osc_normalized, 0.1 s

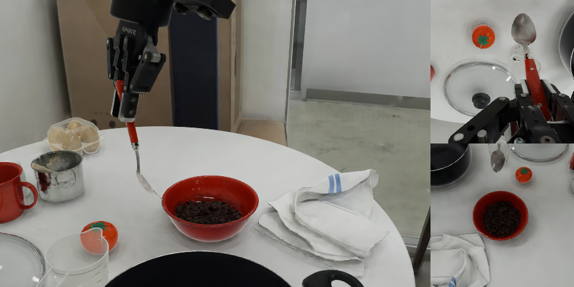R 645 2 257, 6 27 -96, -92 38 5, 16. Camera 210 422 485, 51 -75 -42, -82 -57 0

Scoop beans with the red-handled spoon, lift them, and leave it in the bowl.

[-0.013, -0.082, -0.018, 0.033, -0.004, -0.012, 1.00]
